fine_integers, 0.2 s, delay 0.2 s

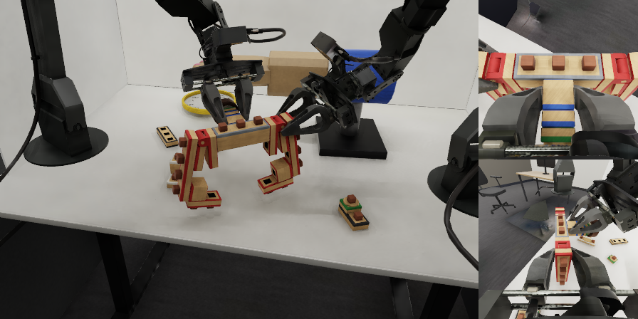R 170 -31 178, -44 79 -43, 86 50 5, 31. L 157 63 184, -57 -37 -73, -52 85 -3, 31. Camera -451 -73 476, 84 17 -52, 20 -98 0
17023,-3103,17847,-10118,-18236,-7048,3082,15652,6338,18445,6389,-23302,2898,3054

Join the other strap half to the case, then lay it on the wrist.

15846,-2357,17976,-9739,-17983,-6997,0,16469,5531,19005,6626,-23328,3407,0
